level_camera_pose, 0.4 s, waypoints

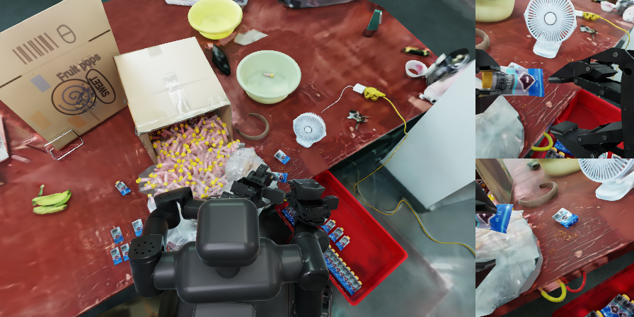R 204 1114 451, -29 67 68, -9 69 -72, 47. L 126 1107 500, 52 65 55, -17 71 -68, 19. Camera 1282, -1 88 47, 100 1 0
R551779363471567568491569428047 L532777375552565555483571432019

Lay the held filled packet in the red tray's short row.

R545772365467561572482571432048 L532777375552565555483571432008
